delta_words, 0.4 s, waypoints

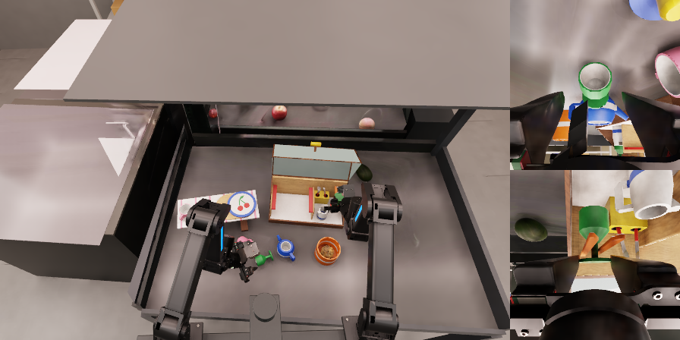R 327 1080 606, -7 52 85, -100 -2 -7, 42. L -38 1162 374, 61 76 24, -36 0 93, 62. Camera 1219, -2 82 57, 100 2 0

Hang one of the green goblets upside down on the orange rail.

R down 8 away 2 tipaway 0 close 14 L right 0 tipright 1 open 1
